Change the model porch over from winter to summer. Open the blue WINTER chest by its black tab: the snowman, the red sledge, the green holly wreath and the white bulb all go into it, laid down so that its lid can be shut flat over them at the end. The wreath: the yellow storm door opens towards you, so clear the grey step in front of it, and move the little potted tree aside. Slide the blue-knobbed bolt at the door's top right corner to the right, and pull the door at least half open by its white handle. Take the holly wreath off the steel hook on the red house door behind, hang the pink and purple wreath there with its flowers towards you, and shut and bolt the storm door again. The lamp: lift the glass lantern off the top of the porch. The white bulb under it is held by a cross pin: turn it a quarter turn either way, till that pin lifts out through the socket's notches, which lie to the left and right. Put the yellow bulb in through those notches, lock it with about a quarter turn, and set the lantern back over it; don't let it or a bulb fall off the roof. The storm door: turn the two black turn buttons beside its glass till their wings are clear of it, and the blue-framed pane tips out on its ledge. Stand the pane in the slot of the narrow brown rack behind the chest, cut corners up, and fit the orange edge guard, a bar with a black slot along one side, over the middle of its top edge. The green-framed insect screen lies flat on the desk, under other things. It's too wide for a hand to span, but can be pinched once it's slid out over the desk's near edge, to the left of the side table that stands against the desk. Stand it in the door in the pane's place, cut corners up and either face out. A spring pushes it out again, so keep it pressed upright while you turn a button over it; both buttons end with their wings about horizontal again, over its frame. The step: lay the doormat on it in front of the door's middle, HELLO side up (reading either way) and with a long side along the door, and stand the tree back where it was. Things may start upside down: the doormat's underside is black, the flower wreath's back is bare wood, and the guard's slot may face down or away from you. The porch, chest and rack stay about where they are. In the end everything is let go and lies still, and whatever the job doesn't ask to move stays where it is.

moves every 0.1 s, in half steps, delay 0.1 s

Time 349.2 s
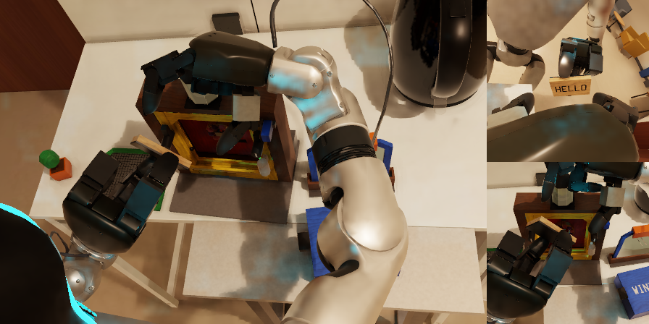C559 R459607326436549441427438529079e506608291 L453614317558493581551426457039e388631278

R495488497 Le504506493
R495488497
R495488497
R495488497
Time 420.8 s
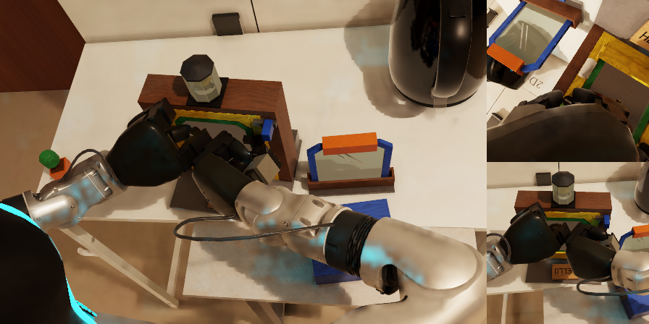C559 R477643335544542579419556515012e520607280 L452638343528550582595477481000e388615296

R497498501499500497526
R497498501498500499526
R497498501500498500518
R500496504502500501513
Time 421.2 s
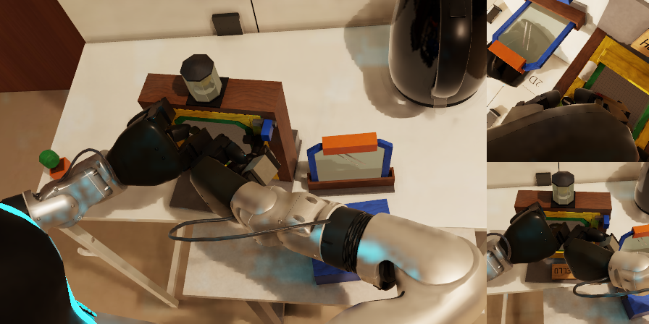C559 R477643334544543579419558513021e520607280 L452637344528550582596477482000e388615296

R500494504502500501510
R501496505502500501508
R500496504502500501506
R501496503503500499506
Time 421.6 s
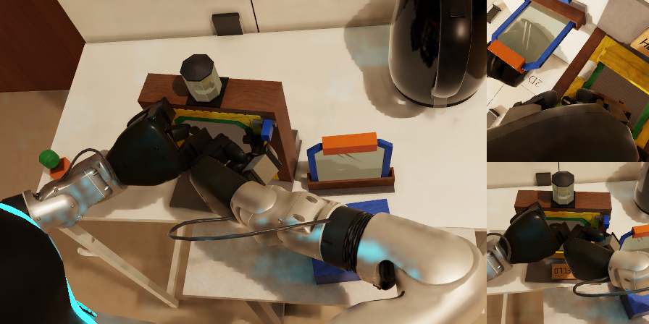C559 R477643335543543579419557513025e520606280 L452637344528550582596477482000e388615296

R499498502500500500505
R500498500500500500505
R500498500500500500505
R500500500500500500505
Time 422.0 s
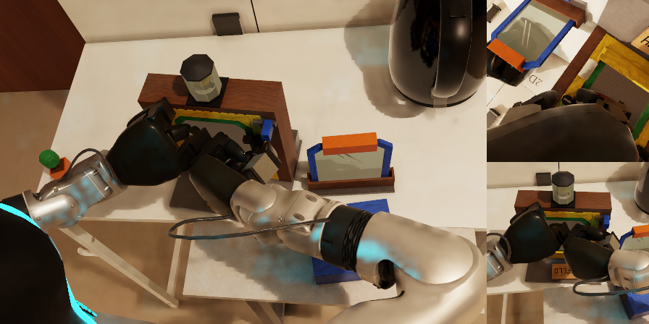C559 R476643335543543579419557513026e520606280 L452637344528550582596477482000e388615296

R502500501500500500505
R500500479500502500505
R499500462500500500505
R495500453500500500505
R493502468500498500505
R501504475500498500505
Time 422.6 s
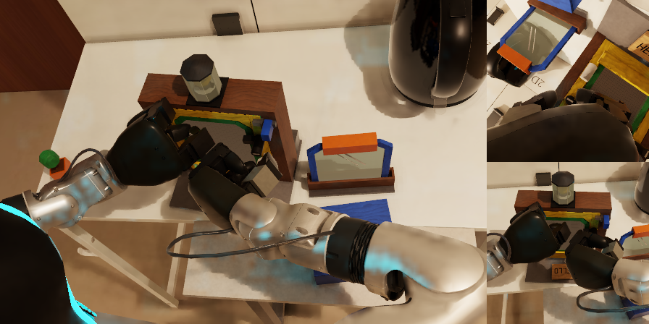C559 R476642329543543579419557514026e522606278 L452637344528550582596477482000e388615296

R507504479500500500505
R508504477500500500505
R506504478500498500505
R506504481500498500505e507486492
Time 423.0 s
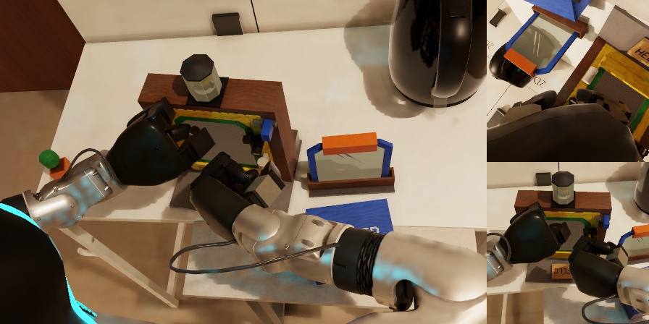C559 R478642326544542579419557514026e523606276 L452637344528550582596477482000e388615296

R506504481497498501505e506486494
R505506480497498501505
R505508480497500501505
R501506487497500501505
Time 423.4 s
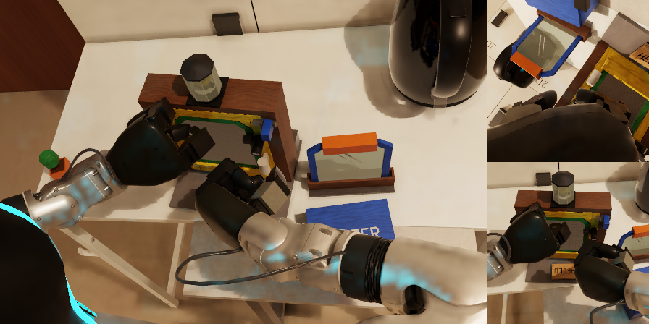C559 R479642324543542580419557514026e524604275 L452637344528550582596477482000e388615296

R500506493497500501505
R499506495497500501505
R499506495497500501505
R499506495498500499505
R499506495497498501505
